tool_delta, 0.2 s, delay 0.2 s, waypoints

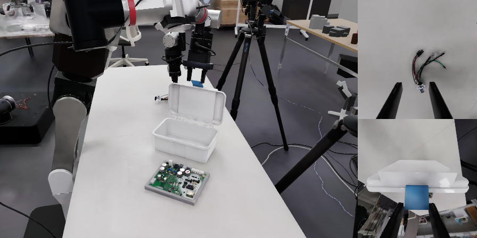R 70 462 1092, -12 96 -26, 91 0 -42, 47. L -26 634 1474, 4 100 1, 16 0 -99, 49. Camera 749, 0 51 86, 100 0 0

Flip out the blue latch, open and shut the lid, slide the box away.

R504499500500492499489 L500500499500500500501
